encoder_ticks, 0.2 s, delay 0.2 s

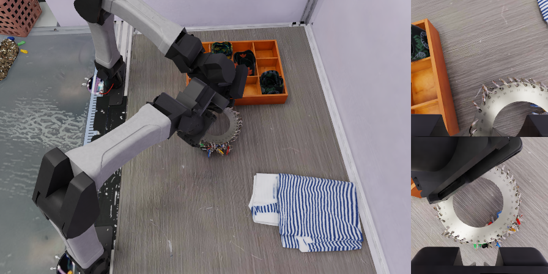R joints 47 107 88 -46 1 1, 285 -5 103, 31 31 -90, 71 -70 0, 11. L joints -30 102 75 -31 -11 -7, 369 124 80, 54 -9 -84, -31 -95 -10, 28. Camera 291 -361 832, 3 45 -89, 100 -7 0
2580,3264,3054,1527,2055,2061,11,1707,3209,2899,1695,1921,1969,28

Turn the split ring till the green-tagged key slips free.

2581,3265,3054,1526,2055,2062,12,1708,3211,2900,1691,1920,1969,0
